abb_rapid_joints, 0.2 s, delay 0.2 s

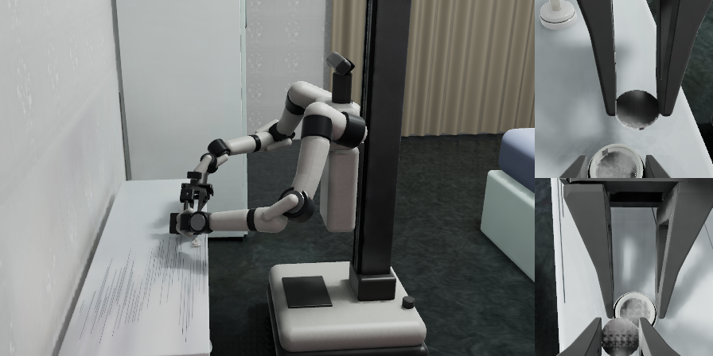R joints -19 44 -32 -118 10 31 -53, 497 -19 43, 11 75 -66, 99 -14 1, 18. L joints -21 31 -31 -85 12 -4 -72, 511 10 11, -12 -89 -45, -99 14 -1, 28. Torso joints 243. Base. Camera 415 1811 826, -8 -94 -34, -100 8 0
T_ROB_R: MoveAbsJ [-18.7,43.9,-32.0,-117.5,10.4,30.9,-52.6], vmax, fine, tool0;
T_ROB_R: g_MoveTo 18.3;
T_ROB_L: MoveAbsJ [-21.3,31.2,-30.9,-85.4,11.6,-3.5,-71.9], vmax, fine, tool0;
T_ROB_L: g_MoveTo 28.0;
Set_torso [243.0];
Set_base [0.0,0.0,0.0];

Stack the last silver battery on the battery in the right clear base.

T_ROB_R: MoveAbsJ [-18.8,43.8,-32.2,-117.2,10.2,31.0,-52.8], vmax, fine, tool0;
T_ROB_R: g_MoveTo 15.2;
T_ROB_L: g_MoveTo 23.6;
Set_base [-0.1,0.0,0.0];
